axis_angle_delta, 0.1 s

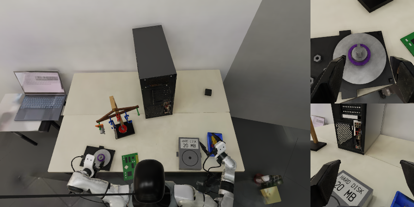R 280 -296 186, 85 52 -8, 52 -85 4, 81. L 201 315 87, 72 -23 -65, -30 -95 1, 60. Camera -83 -37 1147, 53 2 -85, -1 -100 -3

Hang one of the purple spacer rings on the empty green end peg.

right position: 0.0 0.0 0.0; rotation: -0.37 0.92 -0.16 0.1; gripper: 8.1
left position: -0.5 1.6 -0.6; rotation: 0.34 0.93 -0.13 4.5; gripper: 6.0
